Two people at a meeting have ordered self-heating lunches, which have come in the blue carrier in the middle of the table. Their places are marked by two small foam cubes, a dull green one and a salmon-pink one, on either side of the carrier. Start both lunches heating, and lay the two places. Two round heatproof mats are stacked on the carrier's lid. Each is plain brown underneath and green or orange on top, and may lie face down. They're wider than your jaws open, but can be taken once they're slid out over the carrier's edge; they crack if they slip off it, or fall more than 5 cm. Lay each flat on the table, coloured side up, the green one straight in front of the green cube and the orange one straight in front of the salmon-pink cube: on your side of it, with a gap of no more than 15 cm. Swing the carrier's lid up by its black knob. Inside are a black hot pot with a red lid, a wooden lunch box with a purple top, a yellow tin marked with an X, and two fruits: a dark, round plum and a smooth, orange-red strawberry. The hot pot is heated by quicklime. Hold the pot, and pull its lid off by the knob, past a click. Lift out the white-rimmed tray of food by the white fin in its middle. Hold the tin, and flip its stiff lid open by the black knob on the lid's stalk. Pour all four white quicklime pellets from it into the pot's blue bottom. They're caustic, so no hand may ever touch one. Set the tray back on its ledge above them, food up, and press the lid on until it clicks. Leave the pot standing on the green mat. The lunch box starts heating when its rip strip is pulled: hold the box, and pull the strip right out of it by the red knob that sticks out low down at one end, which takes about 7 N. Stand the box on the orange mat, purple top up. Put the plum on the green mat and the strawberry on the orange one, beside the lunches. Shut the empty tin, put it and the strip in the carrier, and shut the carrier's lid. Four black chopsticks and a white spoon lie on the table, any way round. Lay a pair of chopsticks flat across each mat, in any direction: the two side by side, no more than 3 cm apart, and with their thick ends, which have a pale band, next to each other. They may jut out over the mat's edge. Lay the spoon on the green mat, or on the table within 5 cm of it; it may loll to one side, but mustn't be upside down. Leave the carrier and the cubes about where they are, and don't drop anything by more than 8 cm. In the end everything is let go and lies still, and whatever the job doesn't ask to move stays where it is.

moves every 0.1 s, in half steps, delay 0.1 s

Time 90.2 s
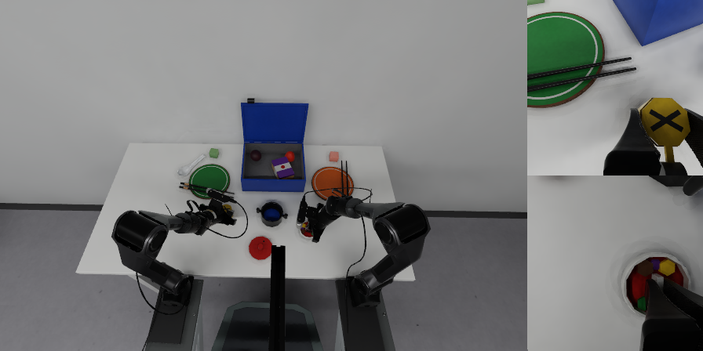C556 R544746348474596505523501597020 L466739366529576558589500455054

R497496499
R497496499
R497496499
R497496499
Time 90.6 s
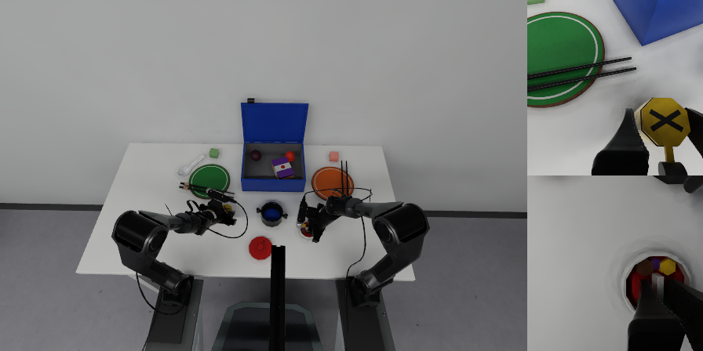C556 R544746348474596505523501597021 L466739366529576558589500455054

R503462498 L494478490
R510430497 L489456481
R488414500513498502500 L485432470498488489500
R465414507523494503500 L481422463496476477500
